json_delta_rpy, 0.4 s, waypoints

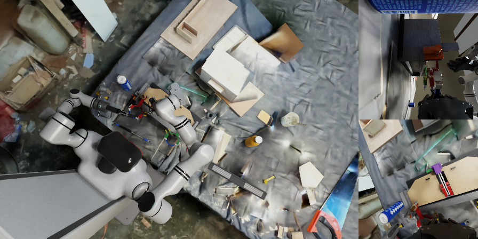R 306 60 180, -2 34 -94, -37 -88 -30, 12. L 205 143 85, 33 -94 0, -3 0 100, 9. Camera 179 -200 1321, 14 11 -98, 63 -78 0

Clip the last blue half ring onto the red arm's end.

{"right": {"position": {"x": 0.1, "y": -0.5, "z": -0.9}, "rotation": {"roll": 0.1, "pitch": 0.0, "yaw": -0.1}, "grip": 0.18}, "left": {"position": {"x": 9.2, "y": 0.1, "z": 0.3}, "rotation": {"roll": 0.5, "pitch": -0.1, "yaw": -0.3}, "grip": 0.00}}
